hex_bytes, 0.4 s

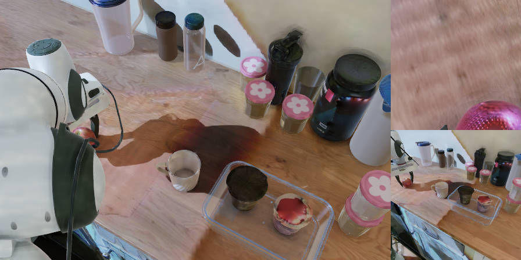R -310 852 590, -1 100 0, 73 1 68, 68. Camera 882, 0 81 59, 100 0 0

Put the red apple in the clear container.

7D681368D800800800383
